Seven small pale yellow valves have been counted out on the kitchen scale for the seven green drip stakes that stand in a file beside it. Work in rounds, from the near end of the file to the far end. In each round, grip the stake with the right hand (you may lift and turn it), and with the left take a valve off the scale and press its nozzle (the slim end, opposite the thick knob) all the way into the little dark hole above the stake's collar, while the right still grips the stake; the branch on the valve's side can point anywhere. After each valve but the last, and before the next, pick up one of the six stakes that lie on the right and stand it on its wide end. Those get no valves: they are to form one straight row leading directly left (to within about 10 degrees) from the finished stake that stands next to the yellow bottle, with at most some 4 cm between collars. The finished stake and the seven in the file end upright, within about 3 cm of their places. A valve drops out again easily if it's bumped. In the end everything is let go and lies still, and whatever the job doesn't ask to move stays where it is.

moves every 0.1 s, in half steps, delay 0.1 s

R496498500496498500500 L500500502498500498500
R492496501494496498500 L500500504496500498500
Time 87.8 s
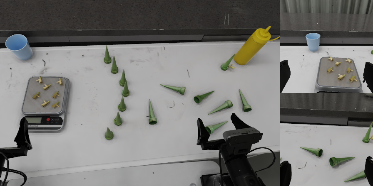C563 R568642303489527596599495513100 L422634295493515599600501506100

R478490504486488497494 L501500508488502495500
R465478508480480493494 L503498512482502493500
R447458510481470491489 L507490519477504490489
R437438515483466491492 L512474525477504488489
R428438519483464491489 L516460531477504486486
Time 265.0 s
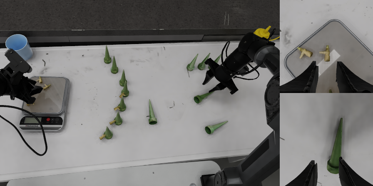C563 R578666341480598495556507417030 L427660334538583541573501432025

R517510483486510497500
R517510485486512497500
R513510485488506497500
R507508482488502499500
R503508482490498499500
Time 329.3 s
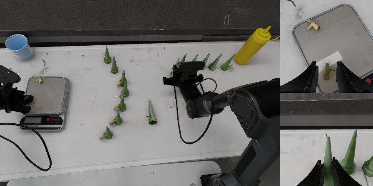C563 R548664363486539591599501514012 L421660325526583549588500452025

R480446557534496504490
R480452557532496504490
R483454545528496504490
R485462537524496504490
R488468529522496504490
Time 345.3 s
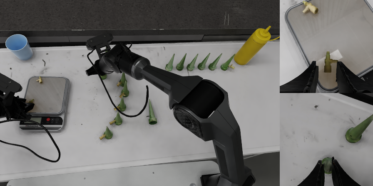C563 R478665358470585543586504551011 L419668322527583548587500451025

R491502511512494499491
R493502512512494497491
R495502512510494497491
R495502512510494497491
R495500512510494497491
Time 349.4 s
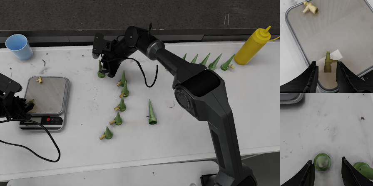C563 R478668361446584507505495600037 L419668322527583548587500451025

R487498481489498507500
R487498481489500507500
R489498481488500505500
R491500483490500505500
R495500488492500503500
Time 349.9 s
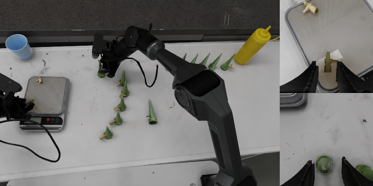C563 R477668360444583505505497600037 L419668322527583548587500451025

R496500494
hold
hold
hold
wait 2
R502500500500500500463 L500500500500500500475
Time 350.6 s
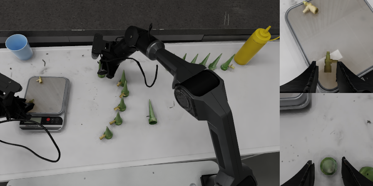C563 R476668358443582503505500600037 L419668322527583548587500451025

R500500500500500500463 L500500500502500500475
R500500500500500500478 L500500500502500500488
R500500500500500500488 L500500498500500500493
R500500500500500500488 L500502496500500500493
R500500500500500500488 L500502496500500500493
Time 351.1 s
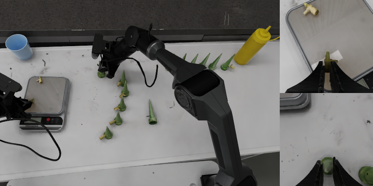C563 R476668359443582503505500600014 L419668322527583549587501451007

R500498500 L500496496
R500496498 L500490496
R498488498 L508470501500500498493
R498480498 L518450505502502496493
R488472493502500504490 L539438519505504488493
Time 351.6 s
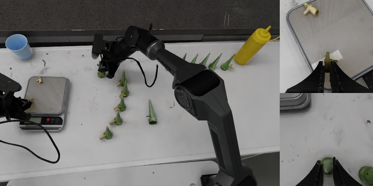C563 R476668358443582503505500600014 L420666322527583549587500451007

R480464493503500508490 L556436528507506484493
R476462494505500510490 L554446528505504484493
R465460487507500515490 L562458531501504480493
R457462485507500519490 L571468537496504474493
R455468485509500519490 L570476535494504473493
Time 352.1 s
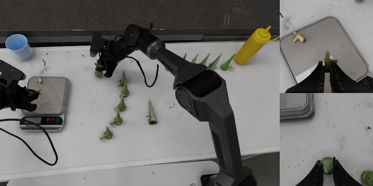C563 R473664357440580502506502600014 L429657327537579549585493449007

R459470487509500517490 L573488539488502471493
R463472487509500515490 L577496542484502469493
R471474492507500513490 L571498537486502471493
R480478495507500509490 L571508537482502471493
R488480497506500504490 L570514535480502472493
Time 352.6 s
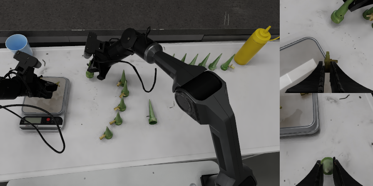C563 R467661354433574504507501600014 L443658334551576541581473449007

R492482499506500502490 L562514531482502477493
R492484499506498502490 L554508530487502481493
R492484499506498502490 L546500527493504485493
R492484499506498502490 L542496527497506488493
R494486500 L536492523499506490493
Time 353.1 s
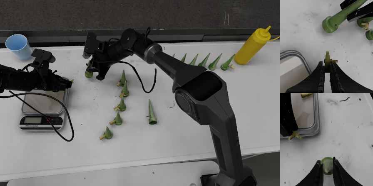C563 R466661354432573505506500600014 L452664340559574532577458452007

R496490502 L533488518501504490493
R498496502 L525484512501504492493
L523480510503504492493
L523478512504504494493
L523478514504506494493
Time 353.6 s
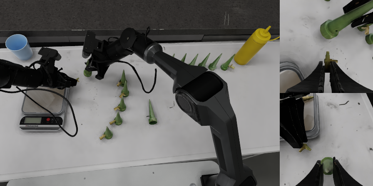C563 R466659354432573506506498600013 L455666343562573529576456452007

L525478516504506494493
L523476514504504494493
L520476507504504494493
L516476503504504494493
L514476503504504494493
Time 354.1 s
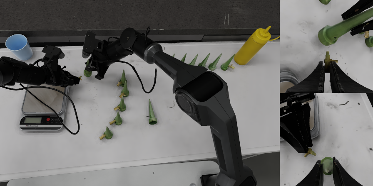C563 R466659354431573506506498600013 L457666345562573529575456450007

L512474503504502494493
L512474503504502494493
L512476503504502496493
L508480503
L504484502
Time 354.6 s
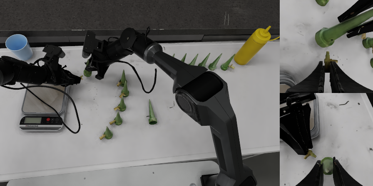C563 R466659354431573506506498600013 L459665345564572528573455449007

L502492500
L500496500
hold
hold
hold
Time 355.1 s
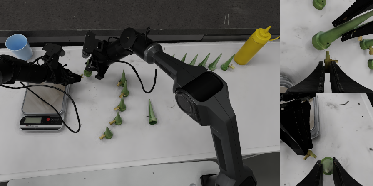C563 R466659354431573506506498600013 L459663346564571529573455448007

L502500504500502500493
L505500508498506502493
L509498513498508502493
L509504513496510502493
L506512504496508502493
L502514500496506502493
L500514498
